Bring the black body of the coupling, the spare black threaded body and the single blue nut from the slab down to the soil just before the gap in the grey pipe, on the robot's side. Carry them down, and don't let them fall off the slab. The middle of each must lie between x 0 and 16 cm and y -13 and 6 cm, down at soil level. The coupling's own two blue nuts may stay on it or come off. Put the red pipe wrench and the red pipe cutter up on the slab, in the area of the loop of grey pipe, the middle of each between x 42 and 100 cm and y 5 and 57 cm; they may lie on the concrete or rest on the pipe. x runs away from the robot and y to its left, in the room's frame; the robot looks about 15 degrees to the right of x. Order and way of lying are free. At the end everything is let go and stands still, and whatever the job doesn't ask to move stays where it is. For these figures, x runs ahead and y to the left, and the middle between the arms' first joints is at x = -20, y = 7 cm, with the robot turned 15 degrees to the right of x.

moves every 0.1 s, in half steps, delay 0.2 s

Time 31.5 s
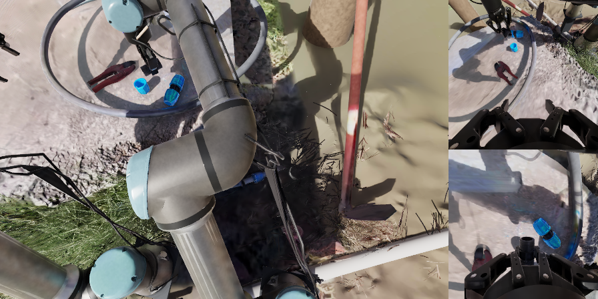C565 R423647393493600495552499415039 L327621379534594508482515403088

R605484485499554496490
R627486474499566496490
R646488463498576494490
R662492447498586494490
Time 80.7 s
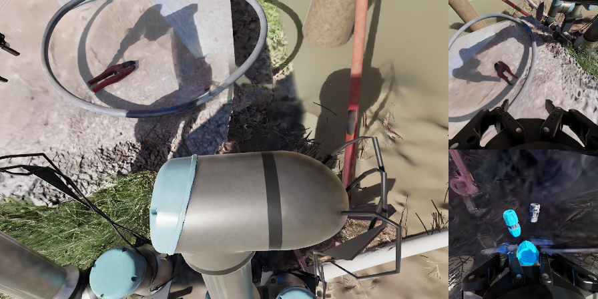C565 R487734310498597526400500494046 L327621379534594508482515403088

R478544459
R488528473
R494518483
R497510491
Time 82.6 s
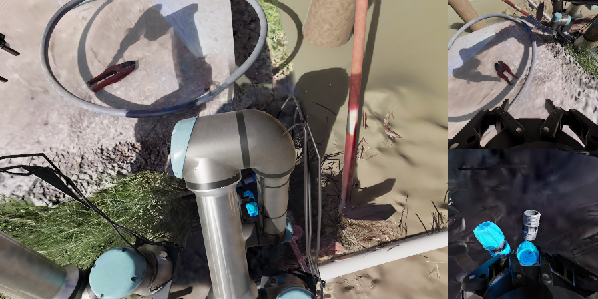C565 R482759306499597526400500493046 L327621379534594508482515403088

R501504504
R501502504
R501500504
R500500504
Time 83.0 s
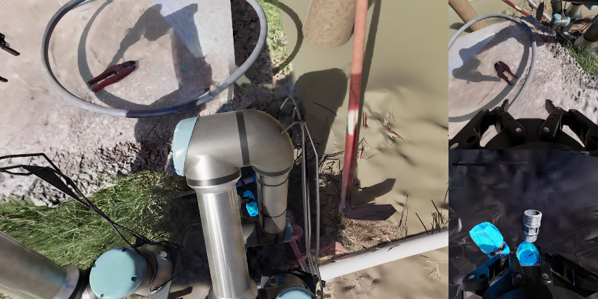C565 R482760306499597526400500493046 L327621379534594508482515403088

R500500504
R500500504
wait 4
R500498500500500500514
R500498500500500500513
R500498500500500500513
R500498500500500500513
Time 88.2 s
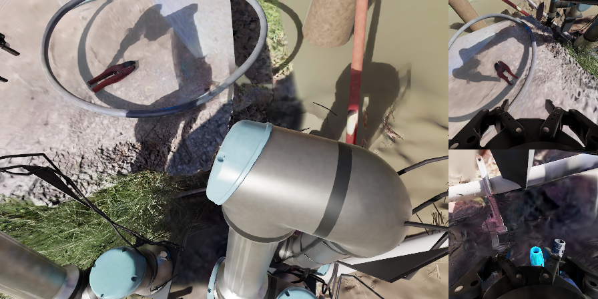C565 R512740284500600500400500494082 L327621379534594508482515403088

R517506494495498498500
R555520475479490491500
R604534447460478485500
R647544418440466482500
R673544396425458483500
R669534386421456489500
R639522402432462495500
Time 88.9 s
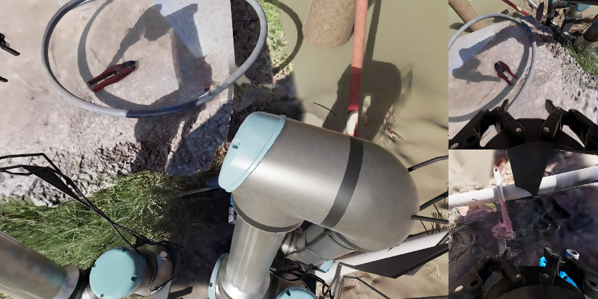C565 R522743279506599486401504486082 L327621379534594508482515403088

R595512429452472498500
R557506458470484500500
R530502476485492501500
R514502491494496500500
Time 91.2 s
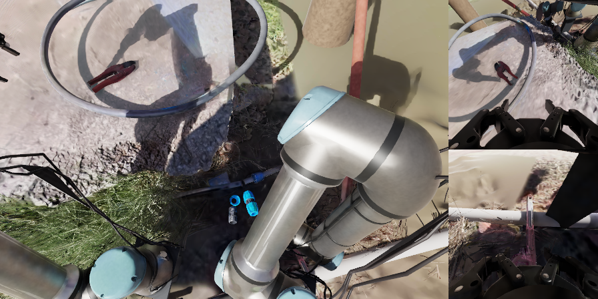C565 R544753262515589458406500467082 L327621379534594508482515403088

R502512493
R502510495
R502510495
R500508496
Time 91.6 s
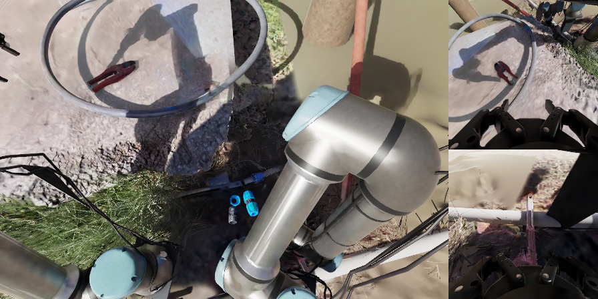C565 R544754261515589458406500467082 L327621379534594508482515403088

R500508496
R500508496
R500508496
R500506496
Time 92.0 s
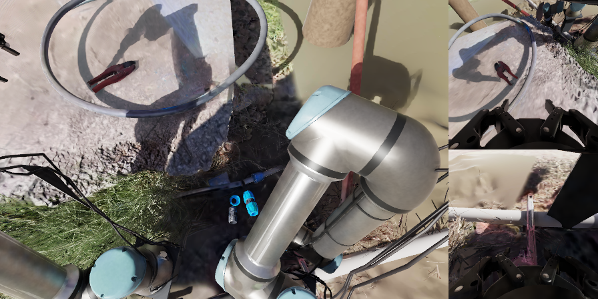C565 R544755261515589458406500467082 L327621379534594508482515403088

R500506496
R500506496
R500508496
R500508496
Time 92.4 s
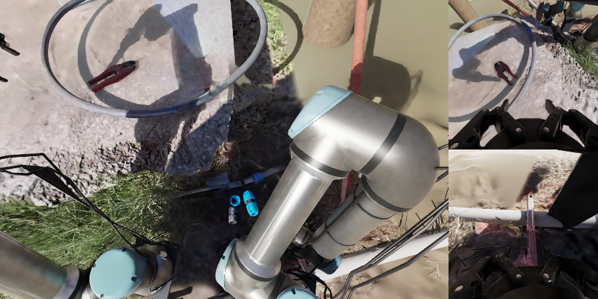C565 R544756260515589458406500467082 L327621379534594508482515403088

R500506496
R500504496
hold
hold
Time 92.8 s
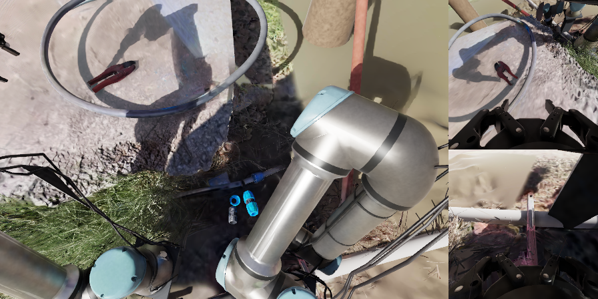C565 R545757260515589458406500467082 L327621379534594508482515403088

hold
hold
R500500500498500501460
R500500500498500501460
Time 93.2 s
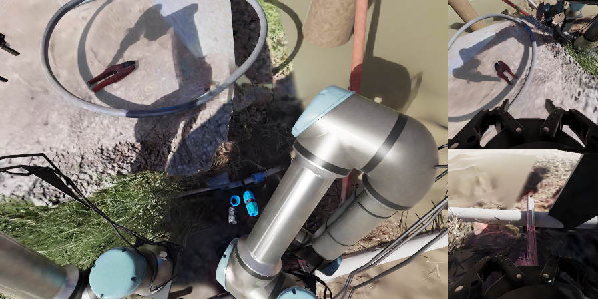C565 R545757259515589458406500467082 L327621379534594508482515403088

R498500501498500501460
hold
R501500504502500499460
R501500504502500499460
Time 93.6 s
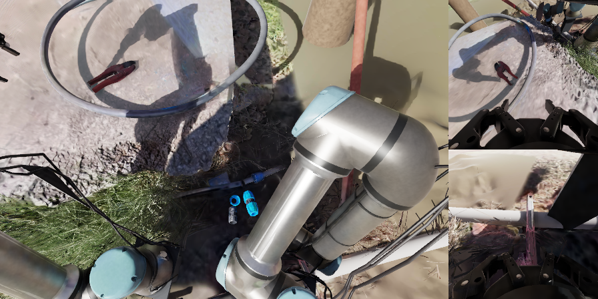C565 R544757259515589457406499467059 L327621379534594508482515403088

R500500500500500500460
R500500500500500500460
R499500498500500500460
hold
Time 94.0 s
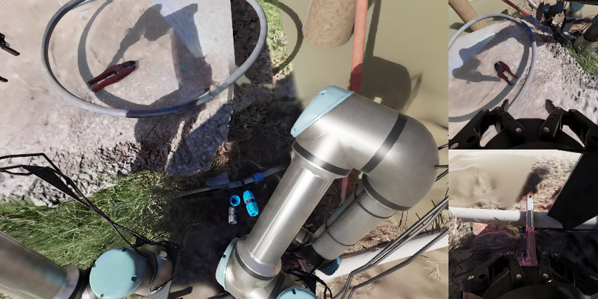C565 R544757259515589457406500467048 L327621379534594508482515403088

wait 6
R501494504
R505476507
R506450511
R509422512
R505398509
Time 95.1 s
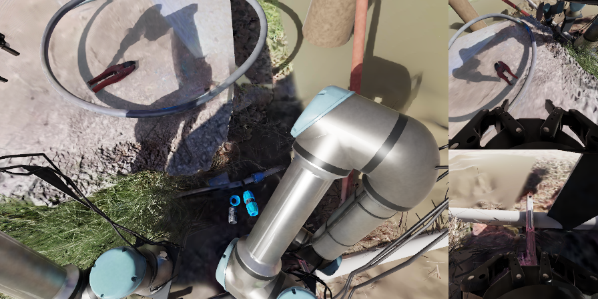C565 R544756259515589457406499467048 L327621379534594508482515403088

R501386502
R496384495
R492396490
R492420490
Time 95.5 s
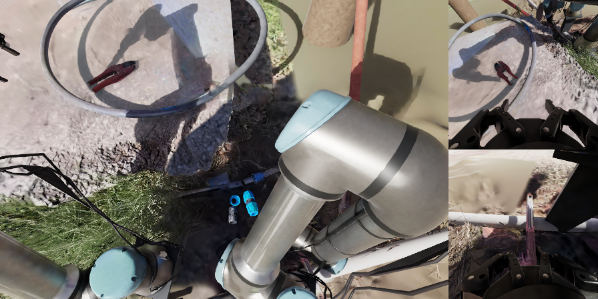C565 R545745260515589457406499467048 L327621379534594508482515403088

R493446492
R496468495
R497484497
R497492499500500500460
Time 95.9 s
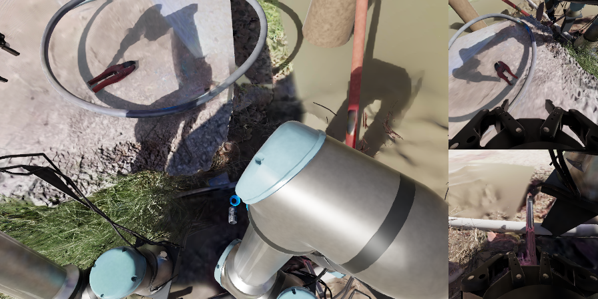C565 R544734259515589457406500467045 L327621379534594508482515403088

R500496500500500500460
R500498500500500500475
R500498500500500500490
R500500500500500500495
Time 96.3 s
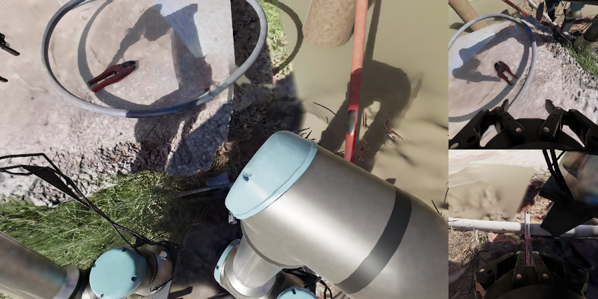C565 R544734259515589457406500467008 L327621379534594508482515403088

hold
hold
hold
R501500502500500500540
R501500502500500500540
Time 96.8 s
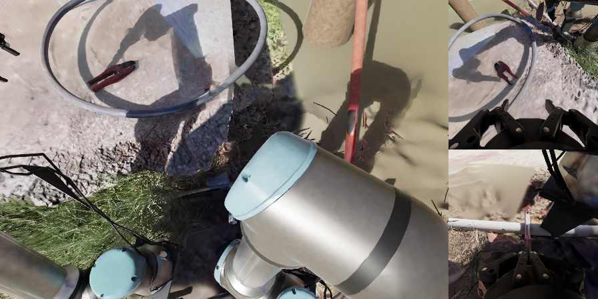C565 R544733259515589457406500467000 L327621379534594508482515403088

R500500500500500500540
R500500500500500500540
R500500500500500500540
R500500500500500500540
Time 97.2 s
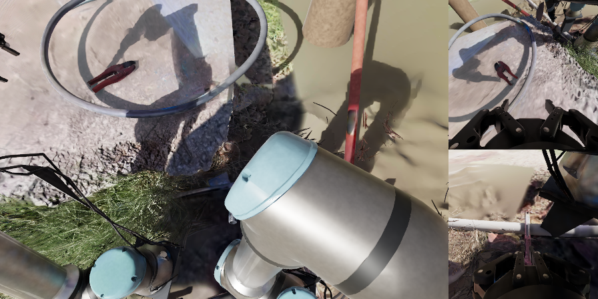C565 R544734259515589457406500467023 L327621379534594508482515403088

R501500502500500500540
R500500500500500500540
R500500500500500500528
R500500500500500500513
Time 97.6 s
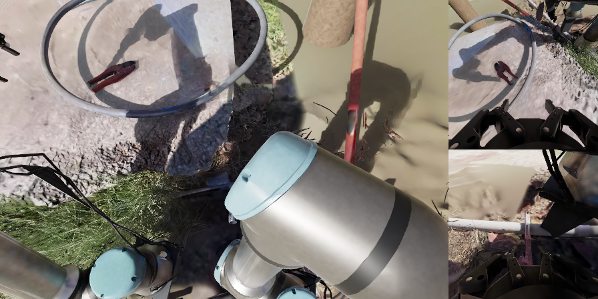C565 R544734259515589457406500467062 L327621379534594508482515403088

hold
hold
hold
hold
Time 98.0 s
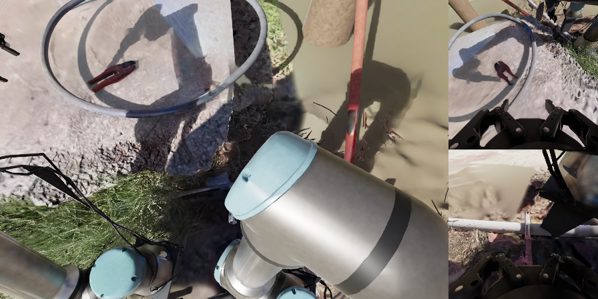C565 R544734259515589457406500467082 L327621379534594508482515403088

R500512500
R500524500
R500534500
R500542500
R500546500
R500542500
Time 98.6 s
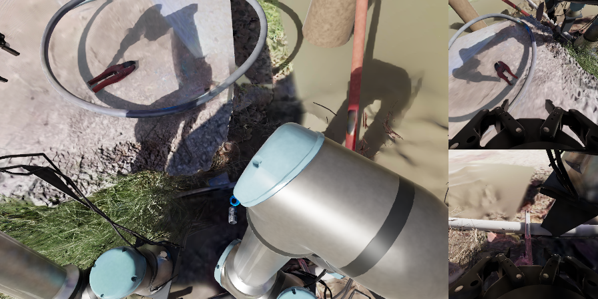C565 R544736259515589457406500467082 L327621379534594508482515403088

R500544500
R500544500
R501546502
R501546502
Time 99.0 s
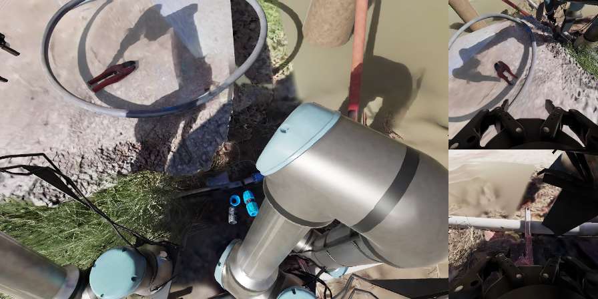C565 R544741259515589456406500467082 L327621379534594508482515403088

R501544502
R501540502502498499500
R501534502
R501530502
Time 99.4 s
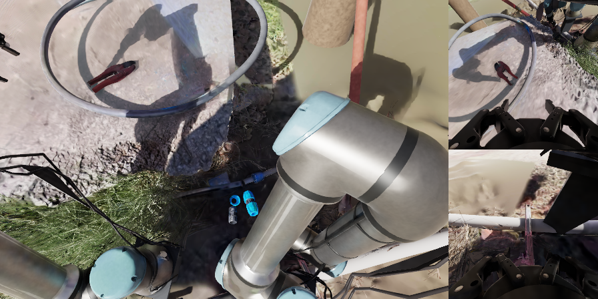C565 R544746259515589456406500467082 L327621379534594508482515403088

R501528502
R501526502
R501524502
R501522502
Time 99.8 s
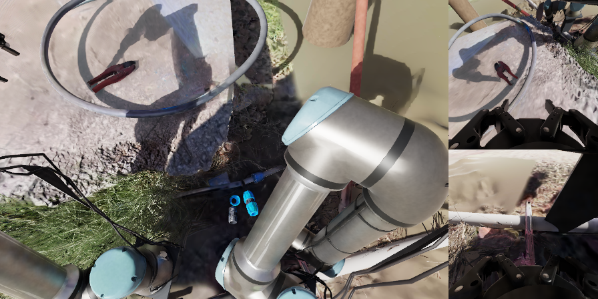C565 R544750259515589457406500466082 L327621379534594508482515403088

R501520502
R501518502
R501518502
R501516502
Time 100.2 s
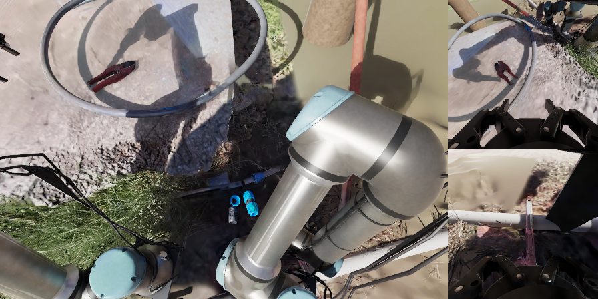C565 R544753259515589457406500466082 L327621379534594508482515403088

R501514502
R501512502
R501512502
R501510502
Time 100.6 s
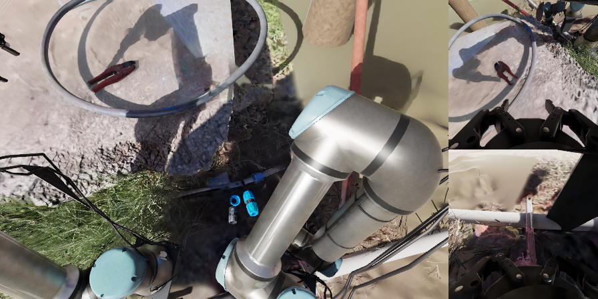C565 R544755259515589457406500466082 L327621379534594508482515403088

R501510502
R501510502
R501510502
R501510502
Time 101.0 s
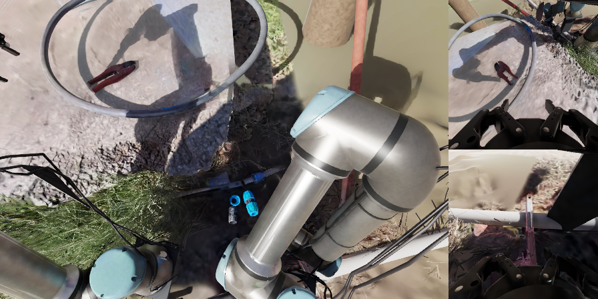C565 R544756259515589457406500466082 L327621379534594508482515403088

R501508502
R501508502
R501508502
R501508502
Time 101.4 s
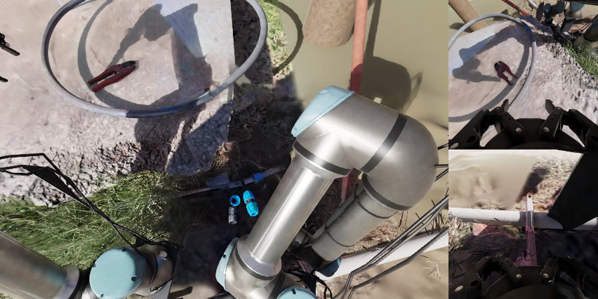C565 R544757259515589457406500466082 L327621379534594508482515403088

R501508502
R501506502
R501504502
hold
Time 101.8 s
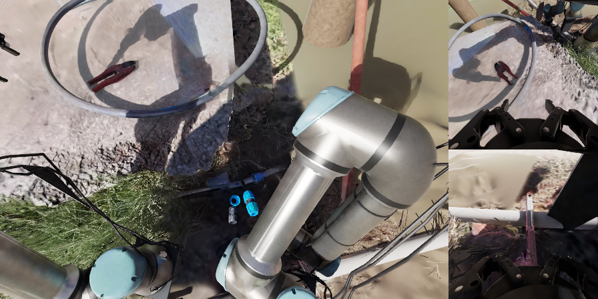C565 R544758259515589457406500466082 L327621379534594508482515403088

hold
hold
hold
R500500500500498500460
R500500500500500500460
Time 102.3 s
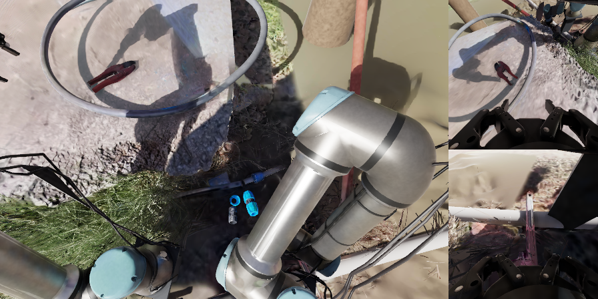C565 R544758259515589457406500466082 L327621379534594508482515403088

R500500500500500500460
hold
R500500500500500500460
R500500500500500500460
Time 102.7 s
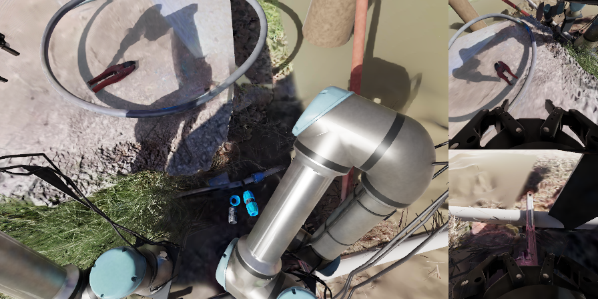C565 R544758259516589457406500466059 L327621379534594508482515403088

R500498500500500500460
R500498500500500500460
R501492502500500500460
R504474505
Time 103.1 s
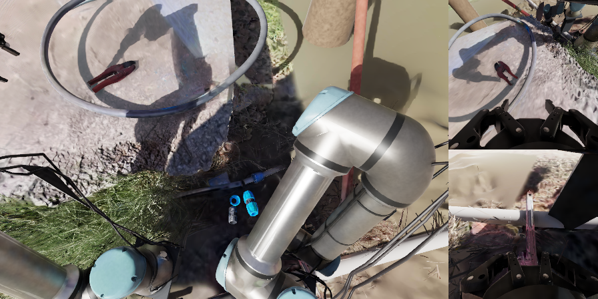C565 R544758259515589457406500466050 L327621379534594508482515403088

R507448508
R507420508
R504398505
R502386499
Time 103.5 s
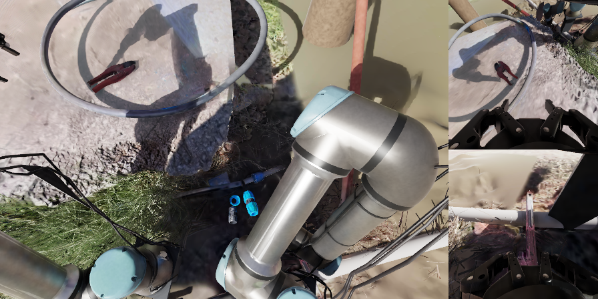C565 R545756260516589457406500466050 L327621379534594508482515403088

R497384492
R493396488
R491418486
R493446488
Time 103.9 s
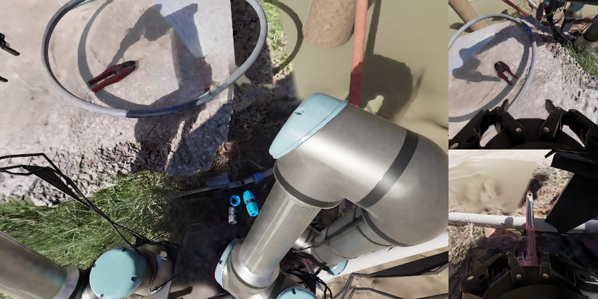C565 R545743260516589458406500466050 L327621379534594508482515403088

R495468491
R496484495
R499492496
R499496498
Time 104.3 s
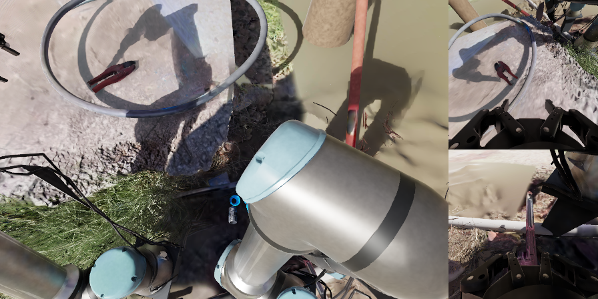C565 R544735259516589457406500466050 L327621379534594508482515403088

hold
hold
hold
R501496504
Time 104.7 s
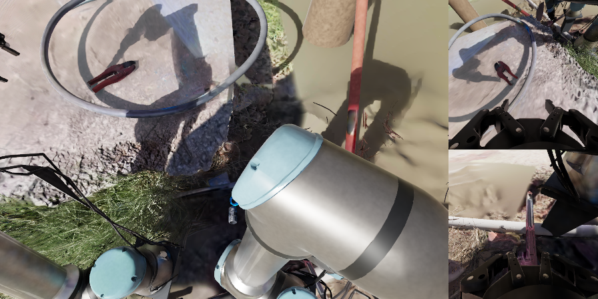C565 R544735259516589457406500466050 L327621379534594508482515403088

R508492523503496501490
R519480553505492502490
R533464588508486504490
R541442623510480505490
R546414654513474506490
R544380678515468507490
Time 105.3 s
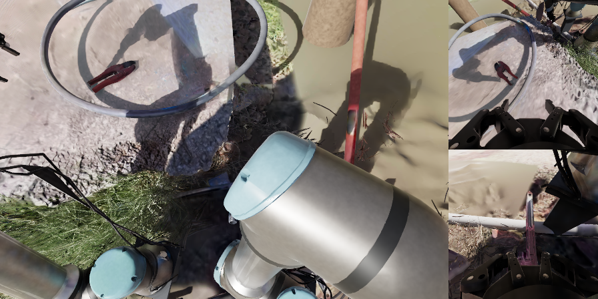C565 R546733264516590459407500463050 L327621379534594508482515403088

R536342689518464508490
R525366649515472507490
R514336646515470507490
R498306639515468507490
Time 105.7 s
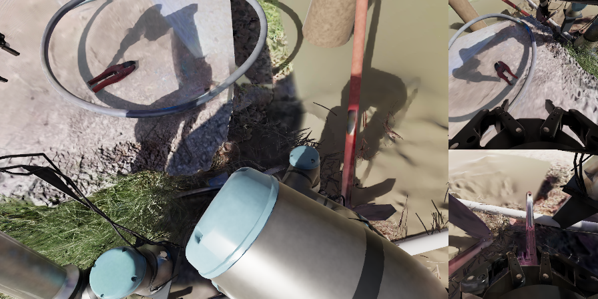C565 R552721284518593467412500452050 L327621379534594508482515403088

R482266637517464506490
R481306605515470505490
R467284589515468505490
R455274568515468507490
